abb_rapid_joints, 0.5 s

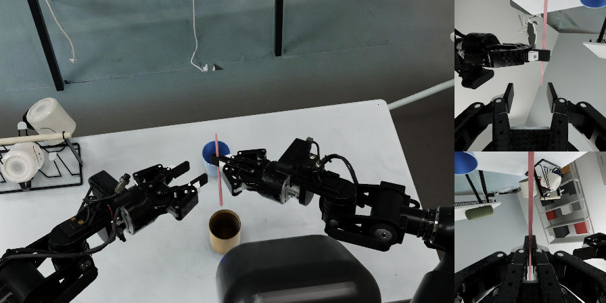R joints 63 -38 16 106 -84 2 -11, 431 11 257, 58 78 -23, -71 63 32, 5. L joints -47 61 -35 -118 79 -10 -3, 380 62 313, 52 -82 -25, 75 58 -33, 51. Camera -55 60 1231, 46 -6 -89, -14 -99 0
T_ROB_R: MoveAbsJ [63.3,-38.3,16.0,105.6,-83.7,2.2,-11.2], vmax, fine, tool0;
T_ROB_R: g_MoveTo 4.9;
T_ROB_L: MoveAbsJ [-46.9,60.8,-35.3,-117.9,78.8,-10.0,-3.1], vmax, fine, tool0;
T_ROB_L: g_MoveTo 50.9;

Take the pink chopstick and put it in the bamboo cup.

T_ROB_R: MoveAbsJ [60.5,-41.8,15.5,111.8,-85.0,0.3,-10.9], vmax, fine, tool0;
T_ROB_R: g_MoveTo 0.0;
